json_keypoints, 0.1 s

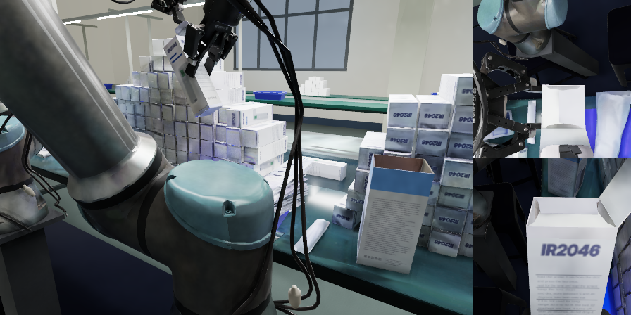R 280 -44 340, 0 50 -87, 100 -1 0, 48. L 326 50 456, -18 -49 -85, 0 87 -50, 0. Camera -245 -486 347, 80 53 -29, 55 -84 0
{"right": {"points": [280.3, -104.4, 443.5, 246.3, -44.1, 339.7, 314.1, -44.5, 339.4]}, "left": {"points": [347.8, 108.7, 558.7, 326.3, 58.5, 451.3, 326.2, 40.9, 461.4]}}

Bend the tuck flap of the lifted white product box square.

{"right": {"points": [280.4, -104.4, 443.4, 246.7, -44.1, 339.7, 313.8, -44.5, 339.4]}, "left": {"points": [345.4, 106.7, 555.9, 340.8, 58.3, 445.4, 340.8, 35.9, 458.2]}}
